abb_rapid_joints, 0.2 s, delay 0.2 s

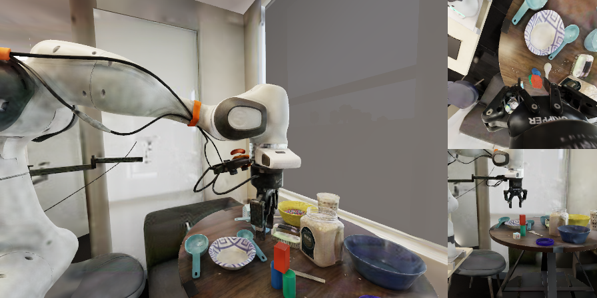R joints -13 -9 -1 -115 0 104 45, 489 -118 166, -2 3 -100, 85 53 -1, 60. Camera 216 -460 400, 43 90 -7, 90 -44 -2
MoveAbsJ [-13.0,-8.9,-0.8,-114.8,0.0,104.2,44.9], vmax, fine, tool0;
g_MoveTo 59.6;

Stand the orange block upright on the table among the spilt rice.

MoveAbsJ [-13.9,-3.8,-1.1,-108.7,-0.9,104.4,49.6], vmax, fine, tool0;
g_MoveTo 59.5;
